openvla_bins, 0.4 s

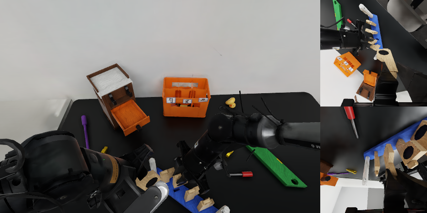R 55 205 493, -42 70 57, 34 71 -62, 13. L -53 157 374, 25 41 88, -73 67 -10, 28. Camera 628, -4 -65 -76

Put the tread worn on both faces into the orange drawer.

128 128 128 128 128 128 18 123 125 122 130 134 117 58
